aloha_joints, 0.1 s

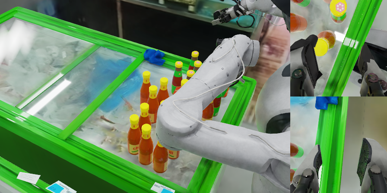R joints -12 17 25 -103 6 -7 39, 448 -532 328, 81 8 -58, 11 -99 0, 48. L joints -14 -77 -12 -115 -3 33 -67, 272 -139 314, 19 -50 -85, -94 -35 0, 49. Camera 124 732 998, 36 -64 -68, -87 -49 0
[-0.236, -1.344, -0.202, -2.013, -0.055, 0.568, -1.173, 0.41, -0.207, 0.296, 0.431, -1.806, 0.111, -0.128, 0.675, 0.40]

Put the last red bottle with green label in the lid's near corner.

done
